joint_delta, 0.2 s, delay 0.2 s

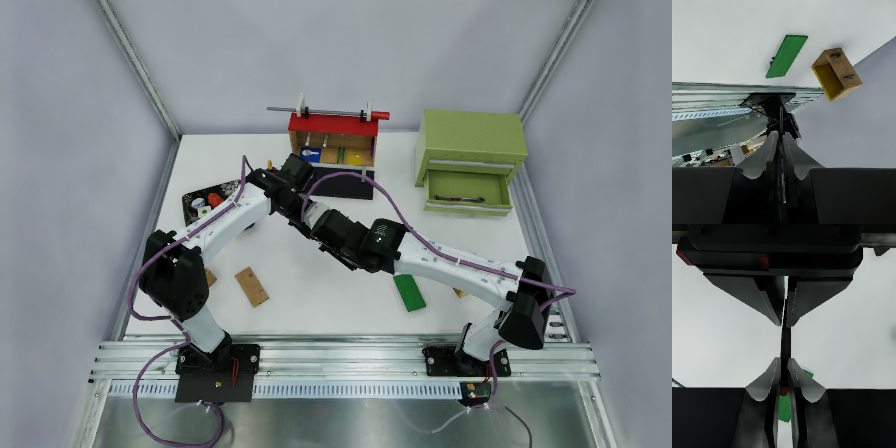R joints 63 89 81 -52 22 2, 213 -17 189, 56 24 -79, 72 -61 33, 8. L joints -33 97 81 -55 29 -80, 249 14 176, -1 -57 -82, 67 -61 41, 6. Camera -174 2 951, 51 1 -86, 1 -100 -1

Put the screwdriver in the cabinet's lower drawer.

R500497500497501501492 L500500500502504499512
